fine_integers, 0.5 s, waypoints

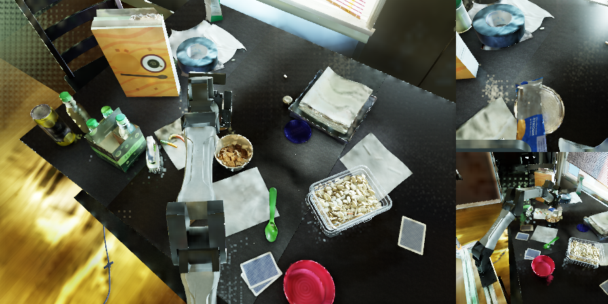R 625 218 93, 75 17 -64, 22 -97 1, 69. Camera 148 1 805, 46 17 -87, 31 -95 -1
62453,21820,9308,-27470,-3184,-12940,6910

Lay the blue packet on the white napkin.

62118,22044,7188,-27515,-3509,-12403,6983
